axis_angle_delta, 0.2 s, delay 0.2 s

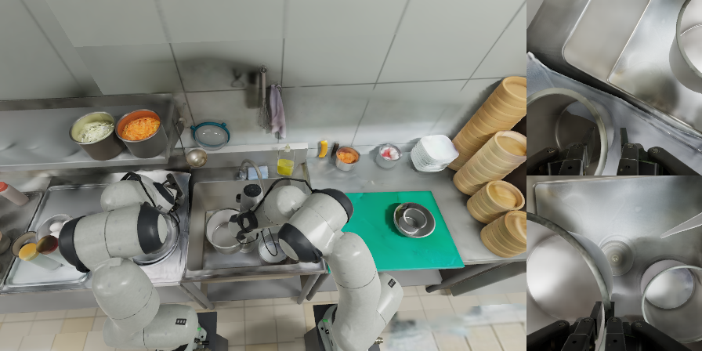R 443 49 289, 0 10 -99, 0 -99 -10, 10. L 544 380 392, 26 -15 -95, -86 -49 -16, 31. Camera -100 -7 1540, 56 -3 -83, -6 -100 -1

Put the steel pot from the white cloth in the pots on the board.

right position: -3.0 -8.0 15.2; rotation: -0.97 0.24 0.08 0.6; gripper: 0.0
left position: 0.1 0.3 0.2; rotation: 0.57 -0.70 0.44 1.2; gripper: 0.0
